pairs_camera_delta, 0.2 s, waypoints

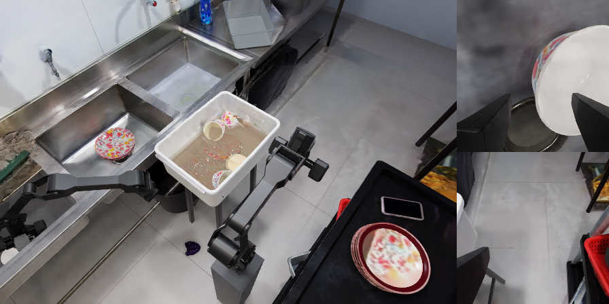R 249 13 941, 46 -12 88, 79 50 -35, 86. L -871 394 1200, -23 71 67, -74 32 -59, 45. Camera 1062, 0 -57 -82

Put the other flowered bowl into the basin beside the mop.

R: position x=+0 y=-1 z=+0 rotation rx=+0.1 ry=+0.1 rz=-0.1 | L: position x=+1 y=-2 z=-2 rotation rx=+0.2 ry=-0.1 rz=-0.3 grip=-1
